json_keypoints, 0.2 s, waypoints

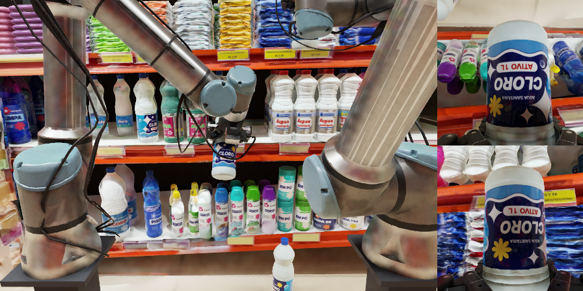R 431 -237 1028, 96 -20 -19, 20 98 0, 72. L 435 13 617, 68 17 -71, -9 99 14, 72. Camera -562 -4 861, 97 4 -24, 3 -100 -3
{"right": {"points": [315.8, -213.6, 1050.3, 421.9, -282.6, 1027.7, 440.6, -192.2, 1027.8]}, "left": {"points": [353.0, -7.2, 701.9, 430.8, 57.8, 623.1, 439.4, -32.4, 610.3]}}

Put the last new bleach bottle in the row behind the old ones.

{"right": {"points": [316.5, -214.1, 1051.7, 426.3, -264.0, 1028.3, 437.1, -212.2, 1028.2]}, "left": {"points": [367.3, -35.0, 736.5, 445.9, 20.4, 660.1, 457.5, -30.0, 653.3]}}
